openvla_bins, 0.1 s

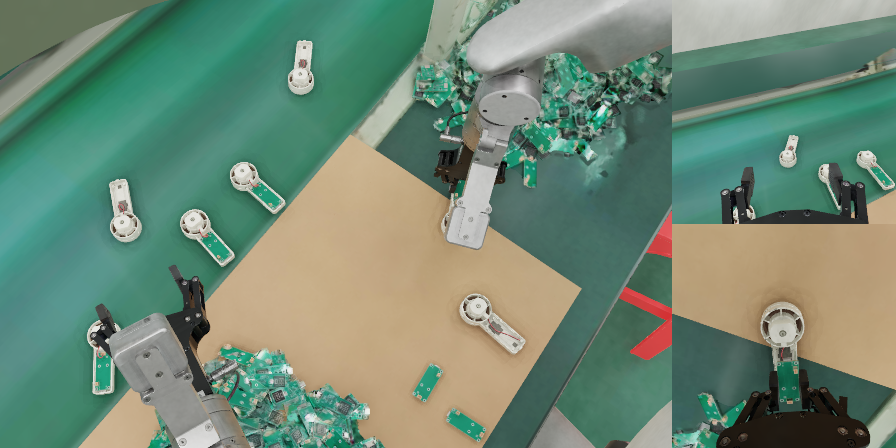R 176 -54 847, 0 38 93, -98 -19 8, 18. L -191 75 607, -51 -67 54, 85 -48 22, 71. Camera 804, 0 -38 -92

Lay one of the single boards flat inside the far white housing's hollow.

128 128 130 129 128 127 41 128 128 128 128 128 128 255
